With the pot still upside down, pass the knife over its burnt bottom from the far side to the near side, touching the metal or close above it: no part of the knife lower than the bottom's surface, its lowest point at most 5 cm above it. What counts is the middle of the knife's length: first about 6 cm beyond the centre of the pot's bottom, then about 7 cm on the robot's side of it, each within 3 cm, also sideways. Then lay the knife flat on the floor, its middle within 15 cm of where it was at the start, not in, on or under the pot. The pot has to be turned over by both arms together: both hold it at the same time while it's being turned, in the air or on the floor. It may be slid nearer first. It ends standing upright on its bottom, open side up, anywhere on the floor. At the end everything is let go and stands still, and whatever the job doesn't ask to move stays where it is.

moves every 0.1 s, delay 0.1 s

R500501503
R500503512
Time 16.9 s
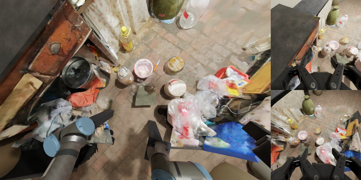C583 R562547233513588545597498476088 L380547275510588547597502476088

R499506525499500500500
R499510539498501501500
R499515552
R500523563498502501500
R500532572498501501500
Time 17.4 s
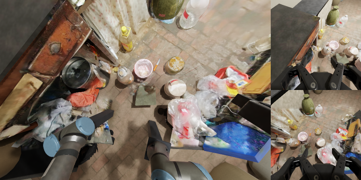C583 R561553251513589543597498475088 L380547275510588547597502476088

R502541578497502501500
R503552582497501501500
R504563584497502501500
R505576584497502502500
R506587580497502502500
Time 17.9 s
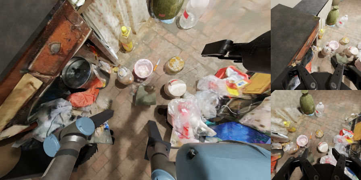C583 R562579288512592538596498473088 L380547275510588547597502476088

R508597574496502502500
R509604566496502501500
R510610558496502502500
R510614547497502502500
R510614537497502502500
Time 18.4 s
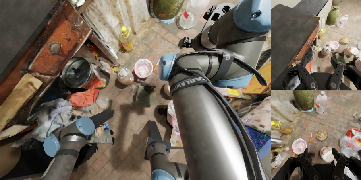C583 R566627317511594532595499470088 L380547275510588547597502476088

R509611526497502501500
R509604517497502501500
R508595509
R507582504498501501500
R505568501
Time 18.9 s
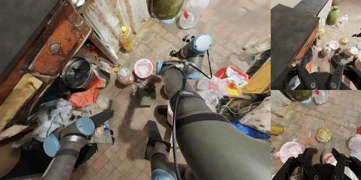C583 R569673325510596528595499468088 L380547275510588547597502476088

R504550499499501501500
R502531499
R501512500
R501502501
hold
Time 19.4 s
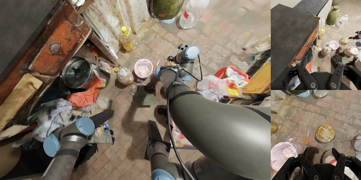C583 R570687324510596526594500467088 L380547275510588547597502476088

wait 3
R499503503
R495513510498501501500
R490528521497501502500
R483544529496502503500
R479557534495503503500
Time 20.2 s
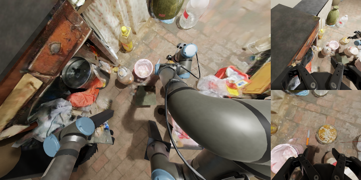C583 R567694331508597524594501466088 L380547275510588547597502476088

R474567535494504503500
R472575534494504503500
R469581528494504503500
R468584522493504503500
R468583515493504502500
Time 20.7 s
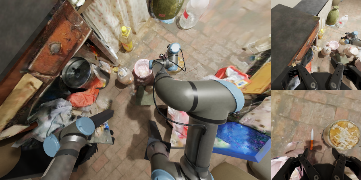C583 R555728345505599514592502460088 L380547275510588547597502476088

R470578507493504502500
R473570501494503501500
R478559497495503501500
R483545495496502501500
R489528495497502501500
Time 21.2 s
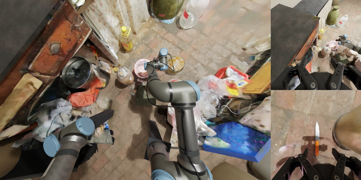C583 R544755347503600506589500455088 L380547275510588547597502476088

R495513497
R498504498
R499502499
R500502498
R499501500
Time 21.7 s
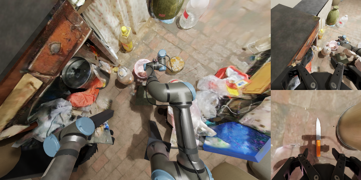C583 R542760346503600504589500454088 L380547275510588547597502476088

R499501498
hold
hold
hold
hold
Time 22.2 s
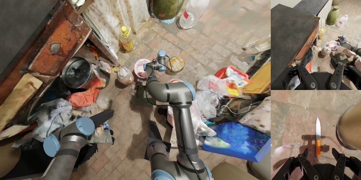C583 R542761346503600504589499454088 L380547275510588547597502476088

R500503502501500500460
R500507502500500500460
R499511501500501500460
R499513499499501500473
R499513499500501500488
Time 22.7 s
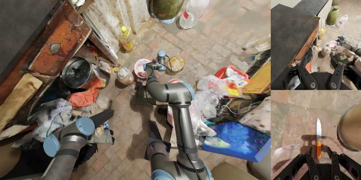C583 R542763347503600504589500453047 L380547275510588547597502476088

R500513500
R500511498
R500510498
R500511498
R500513498
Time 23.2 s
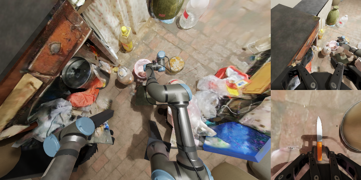C583 R542768347503600505588500453044 L380547275510588547597502476088

R500513498
R500513498
R500513499
R500510498
R500508498
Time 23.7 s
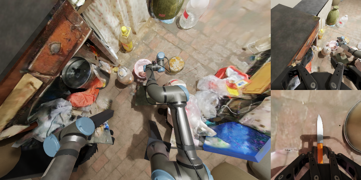C583 R542772347503600505588500453044 L380547275510588547597502476088

R500506498
R500506498
R501505497
R501505498
R501505498
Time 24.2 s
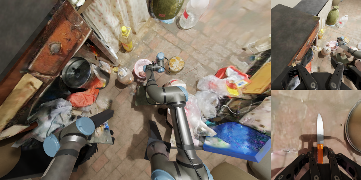C583 R542774347503600505588500453044 L380547275510588547597502476088

R500505498
R501505498
R501505498
R501505498
R501505498
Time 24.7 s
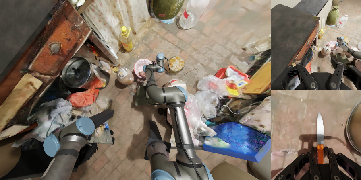C583 R542775347503600505588500453044 L380547275510588547597502476088

R501505498
R500500500
R500500500
R500501495
R500501497
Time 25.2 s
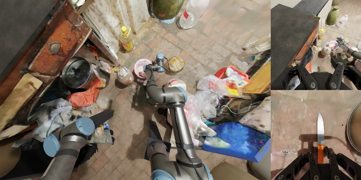C583 R541775347503600505588500453045 L380547275510588547597502476088

R501500499
R502499498
R502499498500501500460
R501499499500501500460
R501499500500501500460
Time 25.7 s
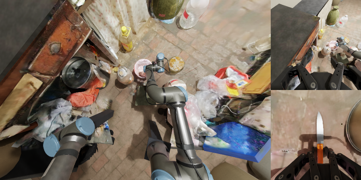C583 R542775346503600505588500453036 L380547275510588547597502476088

R501500499500500500472
R501498500500500500478
R501499500500500500478
R501500497499500500478
hold
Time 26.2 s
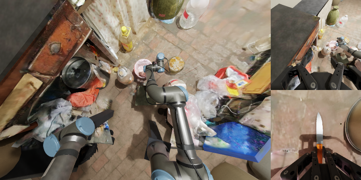C583 R542774346503600504588500453023 L380547275510588547597502476088

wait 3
R501493500
R501485500
R501467504
R502454508
R502446511
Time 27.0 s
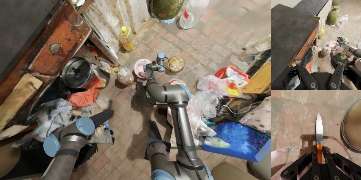C583 R542767347503600504588500453023 L380547275510588547597502476088

R503446511
R502446511
R503446510
R502446510
R503446510
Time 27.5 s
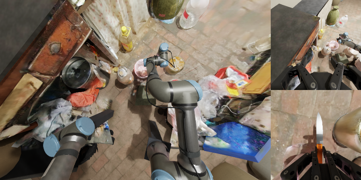C583 R543740352503600504588500453023 L380547275510588547597502476088

R503446510
R503446510
R502466506
R501485503
hold
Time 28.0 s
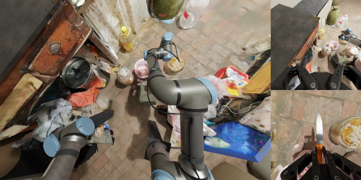C583 R544721356503600504588500453023 L380547275510588547597502476088

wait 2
R502502500501501500490
R508504501502506500490
R518506502503513500490
R528508503505521500490
R536511504507526501490
R542512503508531501490
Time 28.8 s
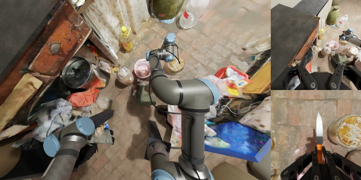C583 R551723357503600509578503438023 L380547275510588547597502476088

R547513502509534502490
R550513500509537503490
R552513499510537504490
R552512497510537505490
R550511496510535505490
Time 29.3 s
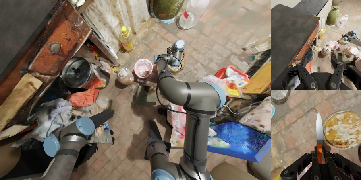C583 R575729358508597522528519406023 L380547275510588547597502476088

R546510494510533505490
R541508493509529504490
R534506493508524504490
R526505494506518504490
R516504496504511503490
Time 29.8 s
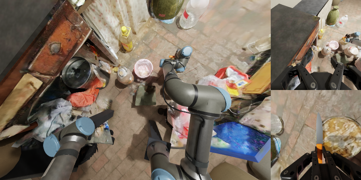C583 R591731357512594531487532406023 L380547275510588547597502476088

R507503497501505501490
R501502498
R500502498
hold
hold
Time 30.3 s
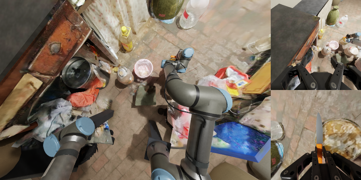C583 R594732356512594532480534408023 L380547275510588547597502476088

R501507501
R503512503
R503511503
R501505496
R497501488
R495500485
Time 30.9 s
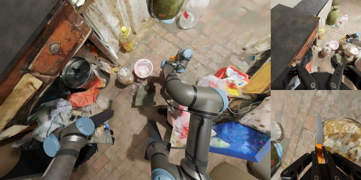C583 R594736354513594531480533408023 L380547275510588547597502476088

R494497486
R494498487
R494498486
R494498487
R496498492
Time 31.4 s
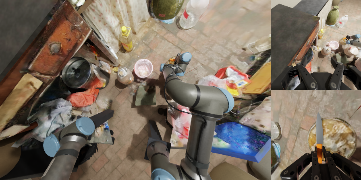C583 R591736347512594531480533408023 L380547275510588547597502476088

R496498492
R496497490
R494497486
R495497487
R494498487
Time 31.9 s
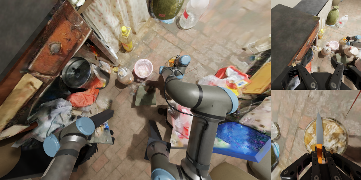C583 R590736342512594531480533408023 L380547275510588547597502476088

R494498486
R494498486
R496498490
R496497490
R495497489
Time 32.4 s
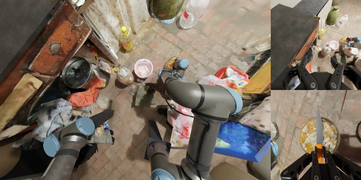C583 R587736336513594531480533408023 L380547275510588547597502476088

R494497486
R494498487
R494498487
R494498487
R495498488
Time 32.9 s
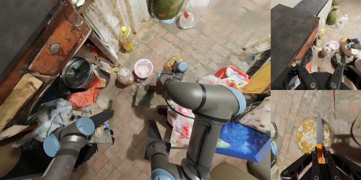C583 R584736329513594531480533408023 L380547275510588547597502476088

R496498490
R497492493
R498485495
R494474501
R491467505
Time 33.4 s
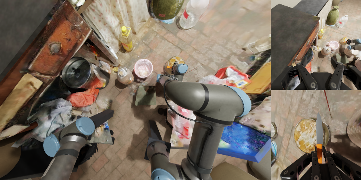C583 R583732325513594531480533408023 L380547275510588547597502476088

R492475505
R497488502
hold
hold
R496499505499498500490
R487498514497491499490
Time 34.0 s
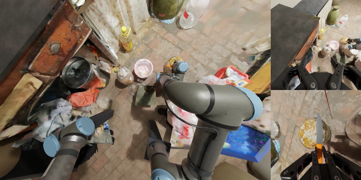C583 R581726326513594531480533408023 L380547275510588547597502476088

R475496527493481497490
R463494536490472496490
R455491540489467496490
R451488538489465497490
R453485533490468498490
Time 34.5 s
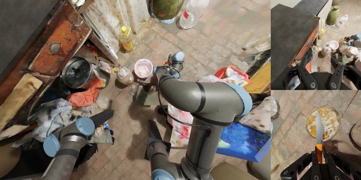C583 R565722341507597521521520404023 L380547275510588547597502476088

R461486525491473499490
R474490515494483499490
R488496506497492500490
R496500501
hold
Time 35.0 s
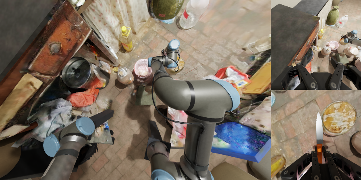C583 R554718348503599514545511411023 L380547275510588547597502476088

hold
hold
R499508501500498500490
R494526504498495499490
R488551506497490498490
R481574505495485498490
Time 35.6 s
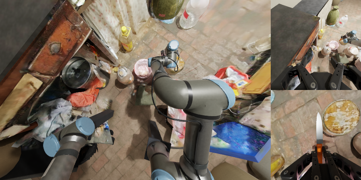C583 R552726349503599513550509414023 L380547275510588547597502476088

R478587499494482498490
R477590494494482498490
R479584488494483498490
R484569486495486499490
R490545488497490499490
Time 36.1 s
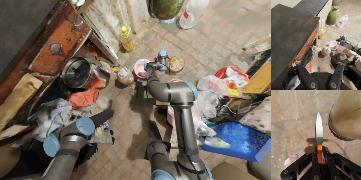C583 R543761347504600505570501428023 L380547275510588547597502476088

R495520494499496500490
R498505498
hold
hold
hold
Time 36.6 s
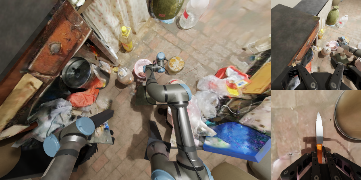C583 R542769344504600504574500433023 L380547275510588547597502476088

R500506500
R500512500
R500511500
R500508500
R500506500
R500505500
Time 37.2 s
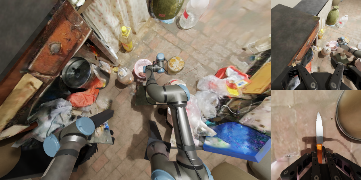C583 R542773344504600504574500433023 L380547275510588547597502476088

R500502500
R500500500500500500517
R500500500500500500517
R500500500500500500517
R500500500500500500510
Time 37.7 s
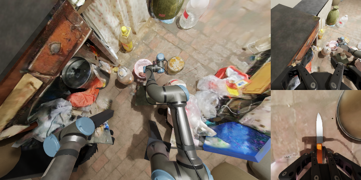C583 R542774344504600504574500433040 L380547275510588547597502476088

hold
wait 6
R500493500
R500485500
R501464505500500500540
R502447511500500500540
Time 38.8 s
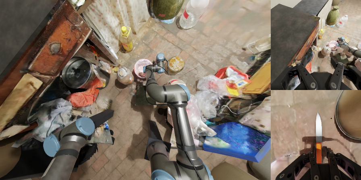C583 R542769344504600503574499432040 L380547275510588547597502476088

R502458510500500500540
R501481505500500500532
R500499501500500500520
R500500500500500500508
hold
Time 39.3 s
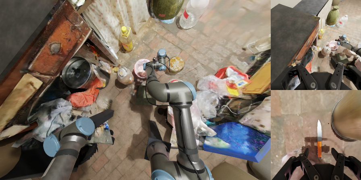C583 R542759347504600503574499432084 L380547275510588547597502476088

hold
R513480512502503498500
R548428540508512493500
R593361566515523488500
R574388551512518490500
R584372542514521490500
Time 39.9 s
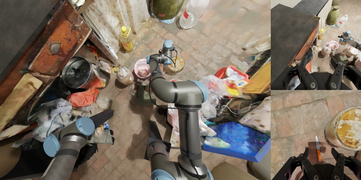C583 R566723364517597515558503419085 L380547275510588547597502476088

R586368530514522490500
R575383525512519492500
R544430510507510495500
R515477502502503498500
R512481502502503498500
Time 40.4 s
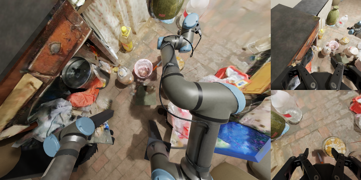C583 R591685372530592523540510409085 L380547275510588547597502476088

R501497501
hold
hold
R511515497
R538555488
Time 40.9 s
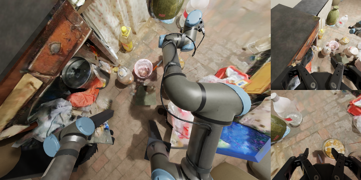C583 R591685372531592523540510409085 L380547275510588547597502476088

R571602471
R556581475
R559589464
R557588458
R559591454
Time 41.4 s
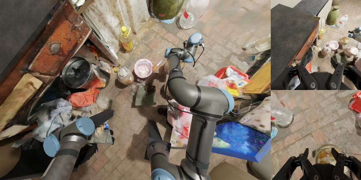C583 R615720361531592523540510409085 L380547275510588547597502476088

R527543476
R506511494
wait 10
R500504500
R500509500
R500515500
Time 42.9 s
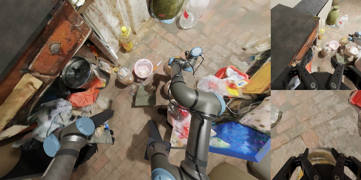C583 R626738353531592523540510409085 L380547275510588547597502476088

R500519498
R499520498
R499519498
R499519498
R500515498
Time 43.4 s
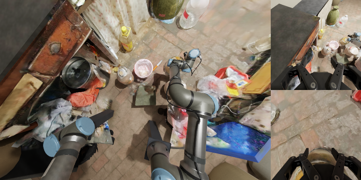C583 R626745353531592524540510409085 L380547275510588547597502476088

R496515497
R493514496
R493512496
R491507495500499500500
R488504493500498500500
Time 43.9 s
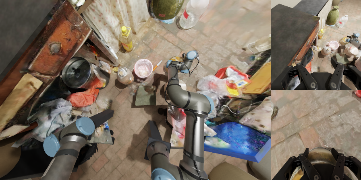C583 R624750352531592524540510409085 L380547275510588547597502476088

R485502492500497500500
R485500494500496500500
R485501494499496500500
R489501496
R489501495500498500500
